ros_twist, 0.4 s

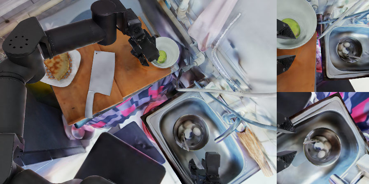R 257 -252 -50, 30 17 -94, 50 -87 1, 39. L 521 149 69, -1 -38 -92, -88 45 -18, 36. Camera 215 28 966, 17 10 -98, 52 -86 0

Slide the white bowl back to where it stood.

right_twist: {linear: {x: 0.000, y: 0.000, z: 0.000}, angular: {x: 0.00, y: 0.00, z: 0.00}}
right_gripper: {position: 0.040}
left_twist: {linear: {x: 0.001, y: 0.032, z: 0.118}, angular: {x: 0.00, y: 0.00, z: 0.00}}
left_gripper: {position: 0.036}
